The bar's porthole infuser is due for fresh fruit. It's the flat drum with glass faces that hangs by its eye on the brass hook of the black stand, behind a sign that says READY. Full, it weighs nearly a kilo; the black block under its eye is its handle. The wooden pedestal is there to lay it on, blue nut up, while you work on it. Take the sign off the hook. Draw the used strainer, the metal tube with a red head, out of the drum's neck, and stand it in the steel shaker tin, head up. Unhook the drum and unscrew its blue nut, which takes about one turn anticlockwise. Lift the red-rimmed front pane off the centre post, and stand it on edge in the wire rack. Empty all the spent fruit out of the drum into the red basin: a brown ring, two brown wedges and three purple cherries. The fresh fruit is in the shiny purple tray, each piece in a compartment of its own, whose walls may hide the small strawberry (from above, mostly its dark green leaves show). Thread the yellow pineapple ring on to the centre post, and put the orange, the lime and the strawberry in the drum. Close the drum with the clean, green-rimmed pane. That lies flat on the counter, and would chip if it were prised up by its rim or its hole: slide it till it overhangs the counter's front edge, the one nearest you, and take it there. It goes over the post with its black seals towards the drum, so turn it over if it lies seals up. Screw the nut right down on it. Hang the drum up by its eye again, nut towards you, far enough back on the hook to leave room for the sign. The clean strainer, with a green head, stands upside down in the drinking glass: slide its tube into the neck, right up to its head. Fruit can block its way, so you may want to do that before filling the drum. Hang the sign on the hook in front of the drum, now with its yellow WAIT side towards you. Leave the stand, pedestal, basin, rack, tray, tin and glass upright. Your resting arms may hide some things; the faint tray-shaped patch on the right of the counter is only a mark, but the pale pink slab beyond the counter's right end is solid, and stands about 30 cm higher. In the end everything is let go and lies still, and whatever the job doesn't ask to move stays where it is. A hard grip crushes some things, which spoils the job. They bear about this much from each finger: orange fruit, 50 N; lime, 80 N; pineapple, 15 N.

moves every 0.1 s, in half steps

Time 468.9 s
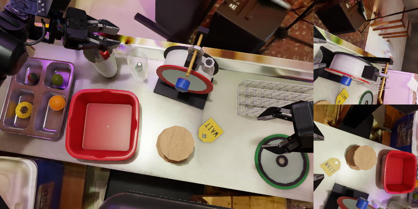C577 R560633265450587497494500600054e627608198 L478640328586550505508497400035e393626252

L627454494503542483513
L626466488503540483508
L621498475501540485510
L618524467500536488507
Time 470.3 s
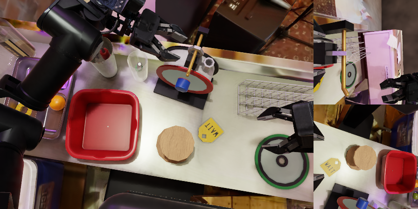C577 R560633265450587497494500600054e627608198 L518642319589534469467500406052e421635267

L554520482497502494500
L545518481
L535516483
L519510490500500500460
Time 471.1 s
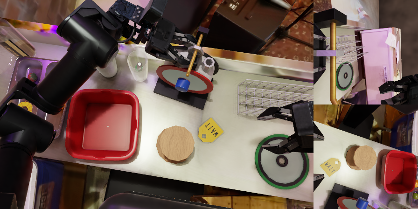C577 R560633265450587497494500600054e627608198 L527645316589532468466500406042e426637267

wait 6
L500492498
L499480496
L494478481
L490476467504504497490
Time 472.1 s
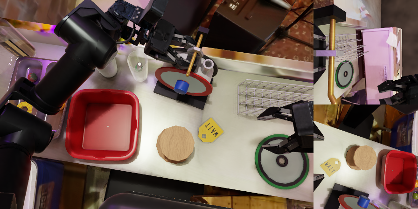C577 R560633265450587496494500600054e627608198 L526644314589534468466498406042e424637266

L485480456503504495490
L482486450
L482488446
L484486448
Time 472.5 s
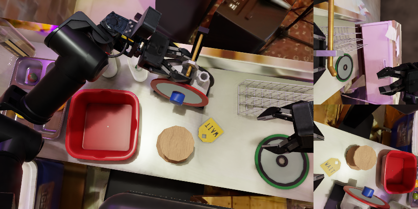C577 R560633265450587497494500600054e627608198 L522643304589533467466498406042e418639261

L484478450
L485474454
L474466458e474506472
L460462461e468504470
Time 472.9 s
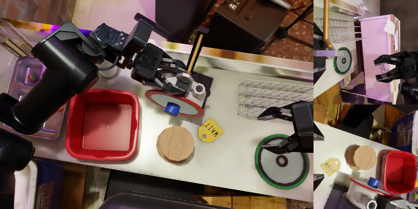C577 R560633265450587497494500600054e627608198 L518639295588533467466498406042e412640255

L436452486
L416442506503500493490
L421450513495492493490
L436458506488488490490
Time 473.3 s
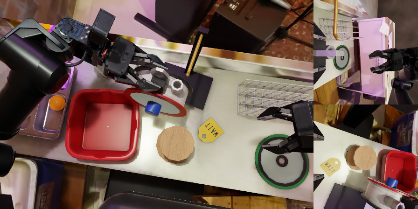C577 R560633265450587496494500600054e627608198 L503631296591528468468495405042e403638250

L464472493475480484490
L483484487462472483490
L501496473453468478490
L511500473449464477490e549568407
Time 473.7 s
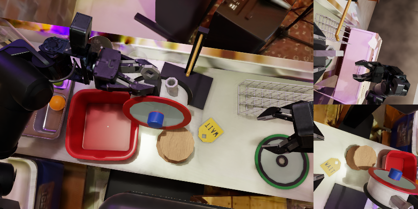C577 R560633265450587496494500600054e627608198 L500630294598510485489468406042e404645237

L512504469446464476490e568572395
L511500471450462473490
L503512473451464477490
L499520474451466477490
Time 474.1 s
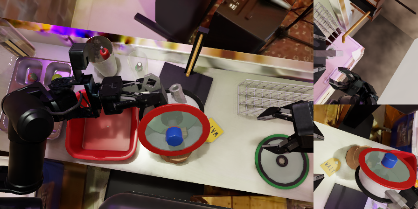C577 R560633265450587496494500600054e627608198 L502634289599495512505435424042e418656214

L495530474453466476490
L491536473455466478490e531488372
L485546474457468480490e509472376
L482556471458472482490
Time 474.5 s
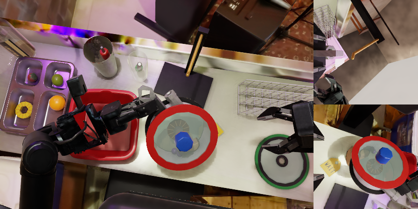C577 R560633265450587496494500600054e627608198 L500644285592491538511413452042e427654190

L484558470457472480490
L481556475459470479490e520456404
L479558477457470480490e509450417
L485560472457472480490
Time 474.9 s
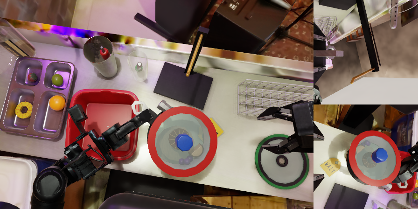C577 R560633265450587496494500600054e627608198 L496659280580496560507402483042e431646172

L487550476464474482490
L488538480471478485490e492464459
L496514489486490490490e488480480
L503496493
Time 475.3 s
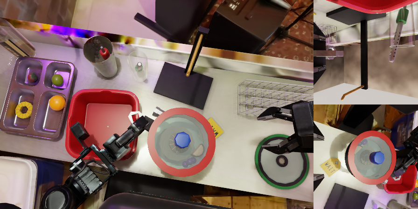C577 R560633265450587496494500600054e627608198 L494667277572502569502400501042e432640164

L502488502
L502486502
L502486502
L500484502
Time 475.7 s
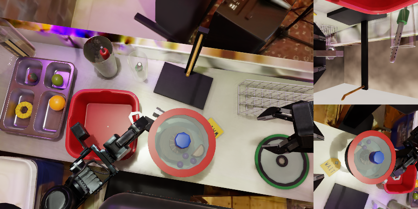C577 R560633265450587496494500600054e627608198 L494667277572502569502400501042e432640164

L501484504
L501484504
L501484504
L501484504
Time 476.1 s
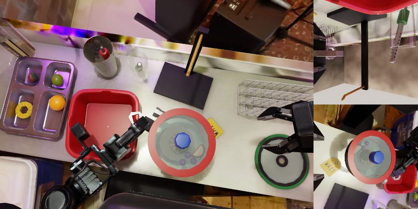C577 R560633265450587496494500600054e627608198 L494667277572502569502400501042e432640164

L501484504
L500486502
L500492502
L500496500
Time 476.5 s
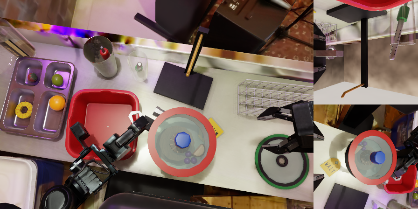C577 R560633265450587496494500600054e627608199 L494666277572501569501400500042e432640164

hold
R482506499501490496500 L498506500
R461514499502478491500 L494518499
R422524497507454484500 L492528500500500498490e460502514
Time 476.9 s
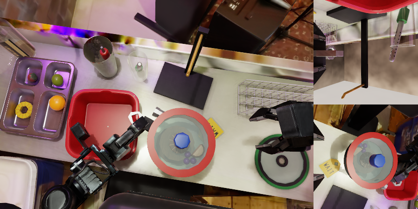C577 R555636265456589492483500599054e626609206 L493668277572500569500400500042e431641165

R390532499510436480500e462528631 L492528501e450502518
R375534495514428477500e445522649 L502528498
R379536497517428474500 L504526497
R388538491525426469500 L500516500e464500515
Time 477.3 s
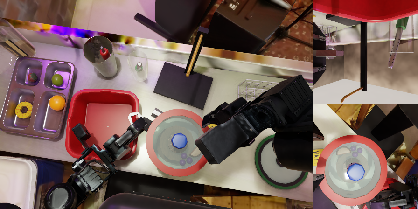C577 R533645264479597486438498579054e615613232 L493671277572498569498400499042e425641167

R397540485530426466500 L500512500e452496515
R422532484525442473500e430462601 L501510496
R445524488521458480500e445454576 L500510498
R475510499514478489500 L500512498e475496509
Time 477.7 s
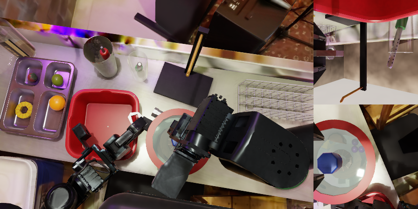C577 R519651262499600499414500552054e602609250 L493671277572497569497400499042e419641169

R489502498504492497500 L500512498e477496508
L499510496
L500510498
L500512498
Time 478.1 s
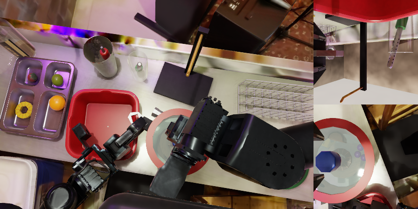C577 R518651262500600500413500550054e601608251 L493671277572497569498400499042e417641170

L498512498
L500510498
L500510498
L498510498
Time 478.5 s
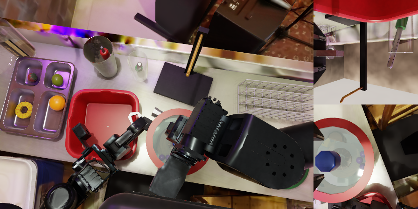C577 R518651262500600500413500550054e601608251 L493671277572497569498400499042e417641170

L498512498
L499512496
L500510498
L500510498
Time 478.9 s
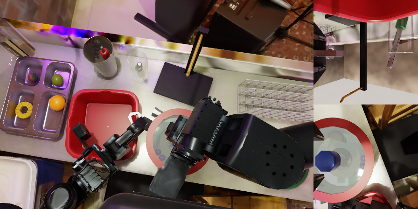C577 R518651262500600500413500550054e600608251 L493671277572497569498400499042e417641170

L498512498
L498512498
L500510498
L500510498
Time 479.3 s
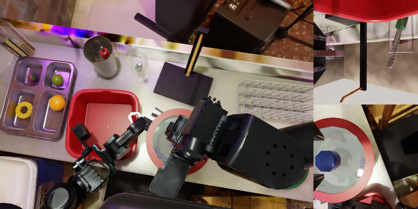C577 R518651262500600500413500550054e600608251 L493671277572497569498400499042e417641170

L498510498
L497512496
L499512496
L500510498
L500510498
L498512498
L498512498
L500510498
R496512501 L500510498
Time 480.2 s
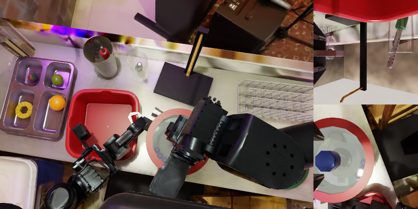C577 R518651262500600500413500550054e600608252 L493671277572497569498400499042e417641170

R492526501 L498510498
R492536500498500498495e494488509 L497512496
R493542497498500498495e494480511 L499512496
R500532502 L500510498
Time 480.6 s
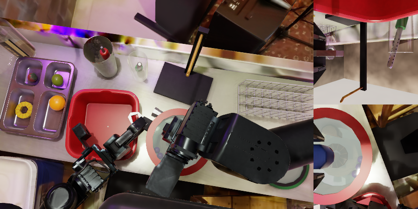C577 R516658262500600500413500550051e599607253 L493671277572497569498400499042e417641170

R502528500 L500510498
R502516500500502500494 L498512498
R502508498498502500494e501486506 L498512498
R502502498500500500488e499484506 L500510498
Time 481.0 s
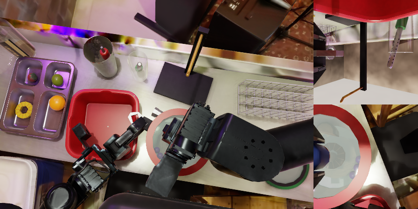C577 R516661262500600500414500550044e599606253 L493671277572497569498400499042e417641170

R503498504502500498488 L500510498
R502500500500500498488 L498510498
R502500500500500500488 L497512496
R502500500500500500494 L499512496
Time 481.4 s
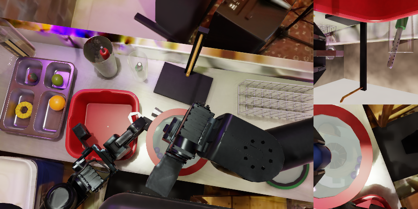C577 R516661262500600500413500550040e599605253 L493671277572497569498400499042e417641170

R502500498500500500494 L500510498
R502500498500500500494 L498510498
R502500500500500500504 L498512498
L500512498
L500510498
L498510498
L497510496
L499512496
L500512498
L498510498
L498510498
L498512498
L497512496
L499510496
L498510498
L498512498
L498512498
L498510498
L498510498
L498510498
L497512496
L497512496
L500510498
L500510498
L498510498
L498510498
R500500498500480500500 L498510498
R500500498500458500500 L500510498
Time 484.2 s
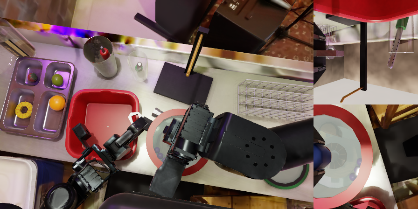C577 R516661262500600500408500540040e600604253 L493671277572497569498400499042e417641170

R500498502500438500500 L498510498
R500498502500424500500e504452509 L498510498
R500498502500420500500e493452518 L498510498
R501498504500420498500 L498508498
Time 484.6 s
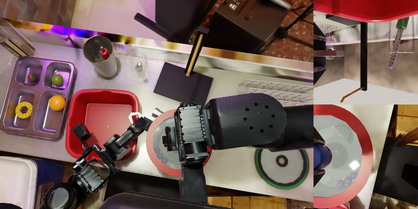C577 R516661262500600500401500484040e601597255 L493671277572497569498400499042e417641170

R501498504500420498500 L498508498
R500498502500420498500 L498508498
R500498502500420498500 L498508498
R498498502500418500500e453500529 L498508500
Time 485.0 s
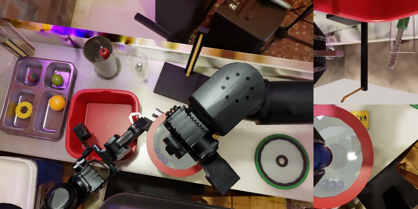C577 R516661262500600500428500430040e593592260 L493672277573497569498400499042e417641170

R499498504502418500500e448510526 L496508501
R494500503500420500500 L494508501
R494498503500434500500 L494508501
R494498503500448500500 L494508501
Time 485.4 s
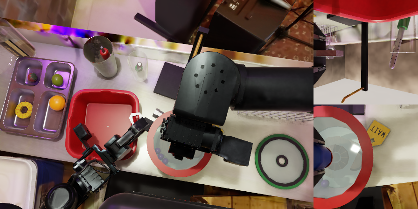C577 R517660262500600500475500403040e584594265 L493672277573497569498400499042e417641170

R496500503500472500514 L494508501
R496500503500494500514 L494508501
R496500501500500502510 L494508501
L494508501
